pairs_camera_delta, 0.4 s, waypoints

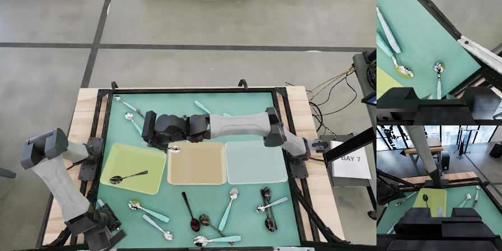R -146 73 868, -84 18 52, 9 -89 46, 11. L -340 352 898, 0 40 91, -75 61 -27, 37. Camera 1019, -1 -42 -91

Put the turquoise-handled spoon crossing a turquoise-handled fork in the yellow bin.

R: position x=-58 y=+36 z=+23 rotation rx=-7.6 ry=-1.9 rz=+9.6 grip=-11 | L: position x=+0 y=+1 z=+0 rotation rx=-0.2 ry=+0.1 rz=+0.1 grip=-1
